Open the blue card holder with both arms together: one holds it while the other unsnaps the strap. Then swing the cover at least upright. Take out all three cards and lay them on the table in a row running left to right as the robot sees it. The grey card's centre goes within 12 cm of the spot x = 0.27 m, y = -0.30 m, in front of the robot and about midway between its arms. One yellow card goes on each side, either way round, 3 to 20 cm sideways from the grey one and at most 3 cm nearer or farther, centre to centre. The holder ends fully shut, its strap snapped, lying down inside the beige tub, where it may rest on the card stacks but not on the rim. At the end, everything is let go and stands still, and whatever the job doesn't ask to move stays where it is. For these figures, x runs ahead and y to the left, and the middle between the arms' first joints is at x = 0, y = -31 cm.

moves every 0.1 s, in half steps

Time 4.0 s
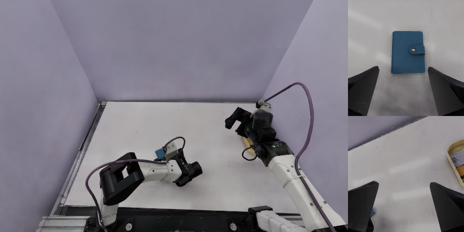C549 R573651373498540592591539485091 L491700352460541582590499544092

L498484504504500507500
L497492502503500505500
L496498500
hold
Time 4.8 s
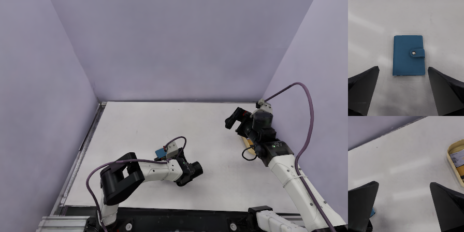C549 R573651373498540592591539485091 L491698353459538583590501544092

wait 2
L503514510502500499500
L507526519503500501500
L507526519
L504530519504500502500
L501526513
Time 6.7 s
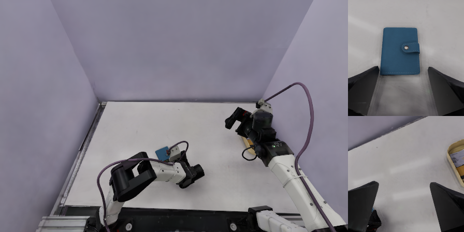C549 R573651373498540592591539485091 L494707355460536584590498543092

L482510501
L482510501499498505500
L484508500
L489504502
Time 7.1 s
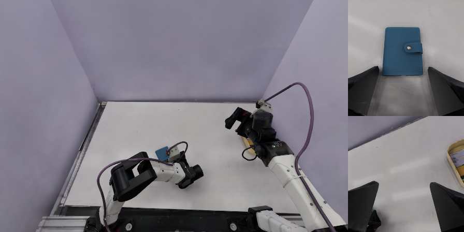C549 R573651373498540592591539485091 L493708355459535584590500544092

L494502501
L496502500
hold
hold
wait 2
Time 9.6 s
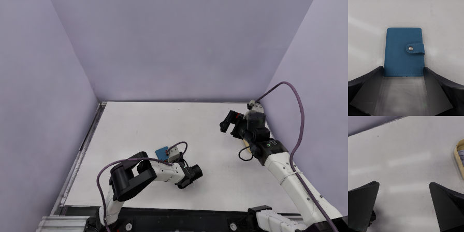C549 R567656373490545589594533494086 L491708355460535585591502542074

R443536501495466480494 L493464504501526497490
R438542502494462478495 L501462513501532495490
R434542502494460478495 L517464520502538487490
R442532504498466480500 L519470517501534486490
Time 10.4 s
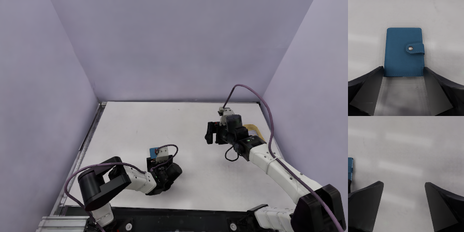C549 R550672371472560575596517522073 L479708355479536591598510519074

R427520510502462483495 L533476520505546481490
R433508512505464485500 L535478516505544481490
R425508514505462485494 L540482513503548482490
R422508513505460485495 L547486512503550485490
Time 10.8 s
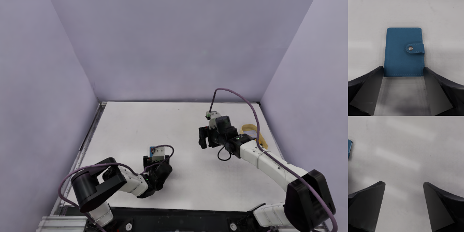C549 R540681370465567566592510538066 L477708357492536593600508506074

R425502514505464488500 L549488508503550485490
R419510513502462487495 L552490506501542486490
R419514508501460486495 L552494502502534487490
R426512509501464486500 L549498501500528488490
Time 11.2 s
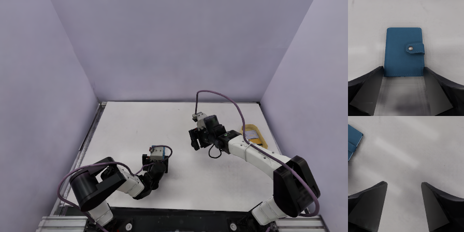C549 R529686371459571557584505553060 L477708358502536593600507496074

R424522501498462485494 L546502499500524488490
R422526497496460481494 L543506498500522488490
R432520498495464484500 L540506497498520489490
R425524495494460482495 L537506497497520490490
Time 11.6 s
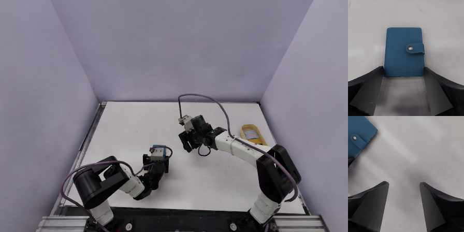C549 R519692371456577547574501567054 L478708358504534594600505494074

R426526493494458482495 L535506493495518491490
R436520494495464484500 L534506494495518491490
R429524491493460483494 L534506494495518491490
R426528485491456480494 L534506494495518491490
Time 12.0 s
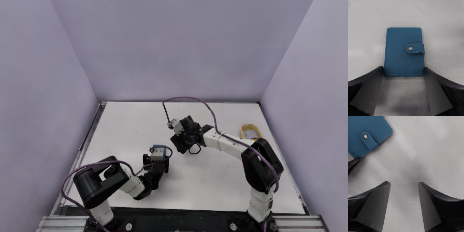C549 R511697371456581538564499577049 L478708358504534594600505494074

R441516491493464483500 L534506494496518493490
R441520483490460483495 L531506493496516493490
R449522477488460479495 L526506494495514496490
R454514485490464483500 L519504493496512498490
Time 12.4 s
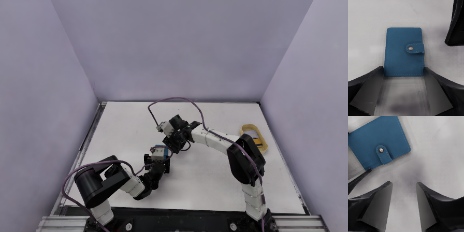C549 R500702371457587526548497588041 L481708358509534594599502490074

R456516480490462483494 L513504495497508499490
R466516474487464482495 L507504496
R468510477488466484500 L503504498
R473508479489470486500 L501504497
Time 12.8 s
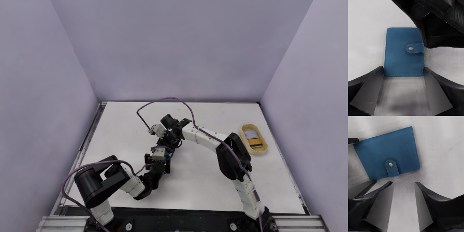C549 R494704371461590517535498594036 L482708358511534593599501487074

R480508474489472486494 L501504497
R483504475490474487494 L501504497
R482504478490474487500 L501504497
R483504475490474487500 L501504497
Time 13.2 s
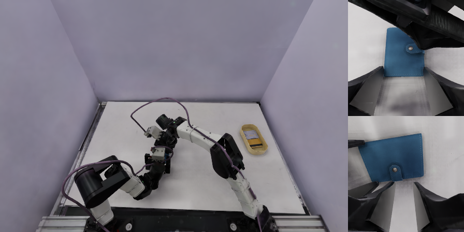C549 R491706370464593511526498597030 L482708358512535593599501487074

R483504475490474487500 L501504497
R488504475489478490500
R495500475490482492500
R498498478492488495500
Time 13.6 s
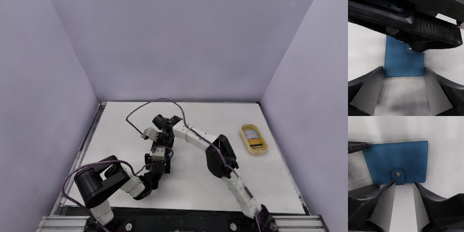C549 R489707370467594506519500598030 L482709358512535593599501487074

R499496479494490497500
R497494483495492499500
R495494484496492500500
R495496487497494499500
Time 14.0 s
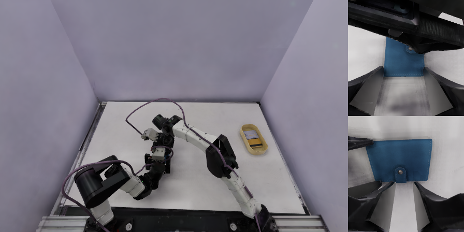C549 R490706368468595504516501599030 L482709358512535593599501487074

R494500490
R497500495
hold
hold
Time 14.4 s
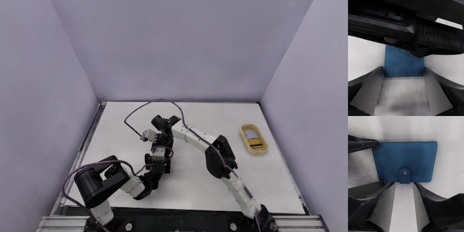C549 R489706367468595503514502599030 L482709358512535593599501487074

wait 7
R496502500500500500500
R490502499500496500500
R485502497500494500500
R486500496500494500500
R489498493
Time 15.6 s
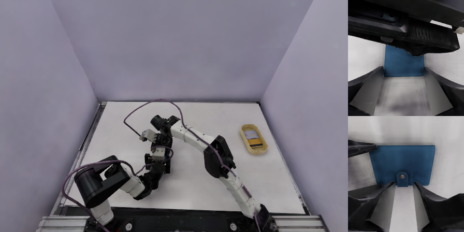C549 R488707368468595503514502599030 L482709358512535593599501487074

R494496490
R494496490
R494496490
R494496490
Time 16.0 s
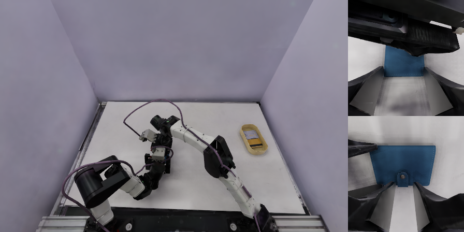C549 R487707368468595502513502599030 L482709358512535593599501487074

R494496490
R494496494
R496496498
R498496501
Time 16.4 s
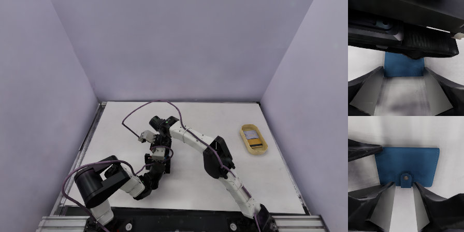C549 R487707366468595502511502599030 L482709358512535593599501487074

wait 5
R501506502
R501512502
R501514502
R501520502
R503526501
R503526501
R506528499
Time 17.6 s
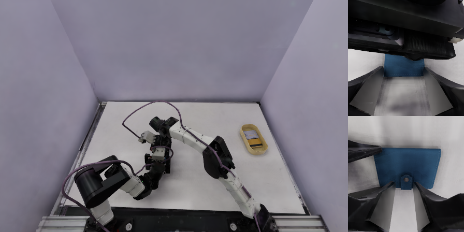C549 R487709366468595501511502599030 L482709358512535593599501487074

R504522502
R504518502
R502512503
R502512503
R502512503
R502512503
R502512503
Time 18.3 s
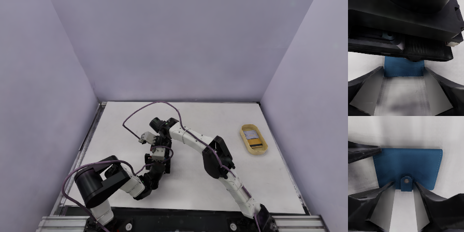C549 R487710366469595501511502599030 L482709358512535593599501487074

R504512502
R502512503
R501510502
R501510502
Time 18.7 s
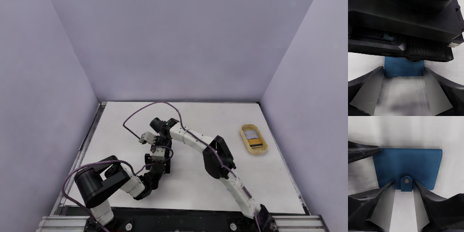C549 R487710366468595502511502599030 L482709358512535593599501487074

R501510502
R501510502
R501510502
R501510502
R501510502
R500510500
R500504500500500500495
R500500500500500500495
R503500501500500500495
R502500499499500498495
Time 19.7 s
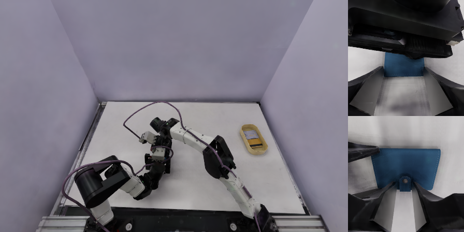C549 R487710367467595502512501599025 L482709358512535593599501487074

R501500497499500498495
R502500496499500498495
R501500495499500498495
R503500494499500498495
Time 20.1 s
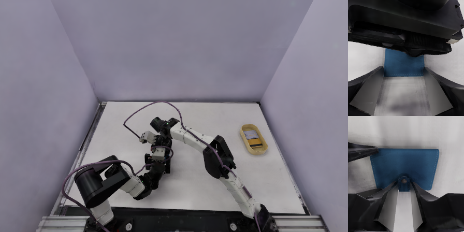C549 R487710367467594503512501599020 L482709358512535593599501487074

R503500494498500497495
R501500495499500498508
R501500495
R502500496
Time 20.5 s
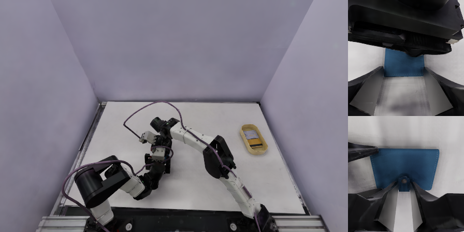C549 R487710367467594503512501599020 L482709358512534593599501487074

R502500496
R501500495
R502500496
R505494497498500508500
R507486500500500519500
R509482499500500532500
R507478500500500544500
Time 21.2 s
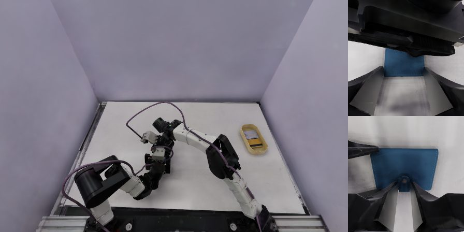C549 R487709367459591505511499599020 L482709358512534593599501487074

R507478496500498551500
R510478497500498556500
R508478498500498556500
R508478498500498556500 L496502500
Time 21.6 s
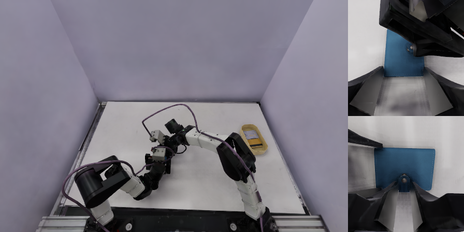C549 R489708367437578508511499599020 L483709358512534593599501486074

R508480498501500557500 L496502500
R511482498500500558500 L496502500
R512484497500500558500 L496502500
R512486497499500557500
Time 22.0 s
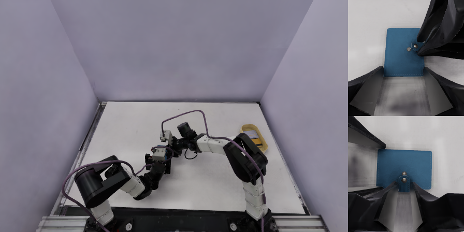C549 R490707367420560509510498599020 L483709358512534593599501486074

R515486498499500557500
R517486497497500555500
R517490497496500540500
R515492498494498525500
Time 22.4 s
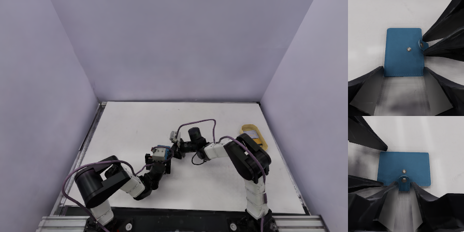C549 R493706366408537512512499599020 L483709358513534593599501486074

R511496496492496518500
R511498496494496517500 L496500500
R510498497495496515516
R507496496494496510516
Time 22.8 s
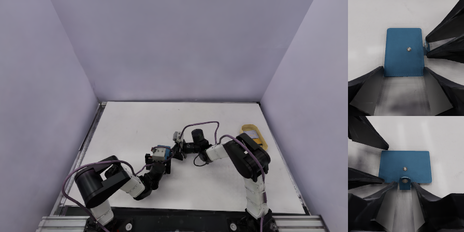C549 R494707365406532511512502599029 L483709358513534593599501486074

R503494498495496508513
R499484510502498508500
R500482512502498508500
R500482512502498508500
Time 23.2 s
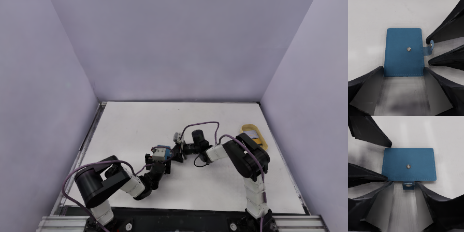C549 R494708364406532509511504599036 L483709358513534593599501486074

R500482512502498508500
R497486511503500505500
R497488511
R506478510503502489500
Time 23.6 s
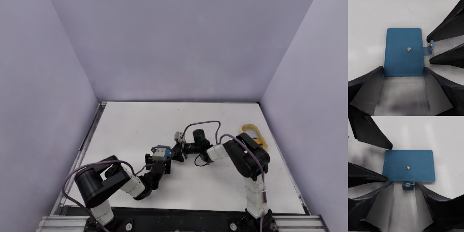C549 R495707364405530508510505599036 L483709358513535593599501486074

R516466511500502477500
R521458525500502465495
R527446538503502459495
R525460543504502460495
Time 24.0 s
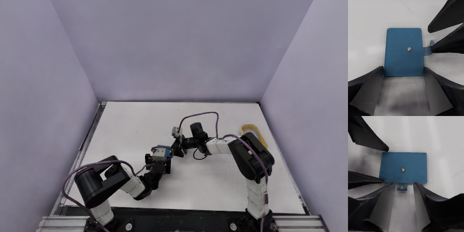C549 R495701368408540506508505599032 L483708358513535593599501486074

R528488532500504461495
R531504528501504467495
R527510526502504471495
R523518515499502475495
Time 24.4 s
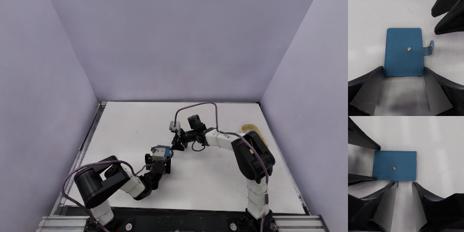C549 R496698373413549507510503599026 L483708358513535593599500487074

R517528509498502478495
R513530506499502479495
R508526509500502481495
R503520510502502483495
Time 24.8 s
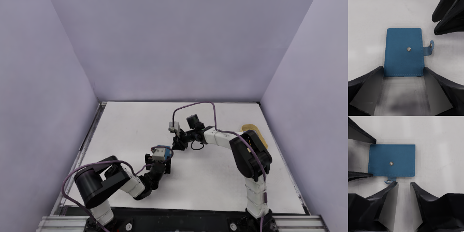C549 R497702374416554506511505599019 L483708358513535593599500487074

R505512509504502486495
R508508505503502489495
R506506503504500491495
R506504503504500491495
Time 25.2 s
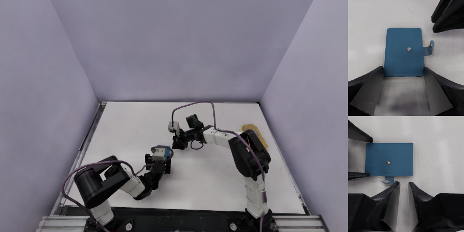C549 R498703375417556507511505599013 L483708358513535593599500487074

R506504503504500491500
R506504503504500491500
R504502502502500492500
hold
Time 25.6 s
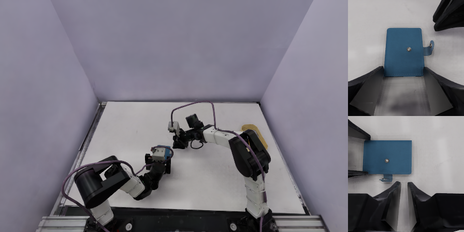C549 R498703375419558507512503599011 L483708358513535593599500487074

hold
R498504497
R497502495
R495500496
